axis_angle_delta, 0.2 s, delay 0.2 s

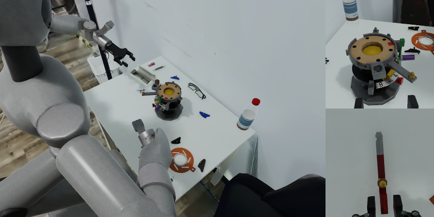R 221 -218 32, 9 27 -96, 98 -18 4, 20. L 397 172 246, 28 -91 -31, -96 -30 -1, 50. Camera 21 -565 878, 39 49 -78, 78 -63 0

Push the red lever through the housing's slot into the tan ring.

right position: 0.0 0.1 -1.0; rotation: -0.36 0.93 0.11 0.1; gripper: 1.3
left position: 0.0 0.0 0.0; gripper: 5.0
